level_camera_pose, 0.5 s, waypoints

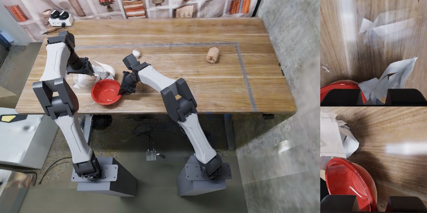R -220 815 500, -63 77 11, 77 63 -9, 10. L -351 744 581, -2 98 18, 1 -18 98, 7. Camera 858, -1 89 46, 100 1 0
R445704375437577511577563491010 L412686395498598518501482598007

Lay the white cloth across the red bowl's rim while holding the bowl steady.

R445703375437577512577564492000 L415679394498598522500478598000
